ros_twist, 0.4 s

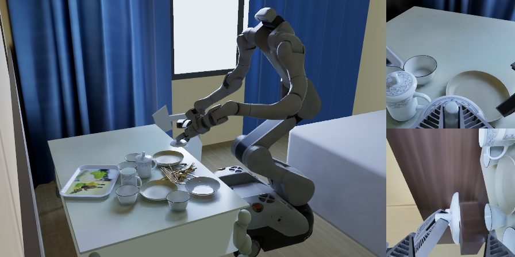R 449 -81 208, 56 83 0, -3 2 -100, 82. L 511 8 225, 33 -74 -59, -90 -43 2, 15. Camera 1076 1743 947, -33 -88 -34, -94 35 0

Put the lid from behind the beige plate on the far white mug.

right_twist: {linear: {x: -0.040, y: -0.058, z: 0.022}, angular: {x: -0.01, y: 0.00, z: 0.00}}
right_gripper: {position: 0.120}
left_twist: {linear: {x: 0.169, y: 0.066, z: -0.032}, angular: {x: -0.02, y: -0.05, z: 0.88}}
left_gripper: {position: 0.000}
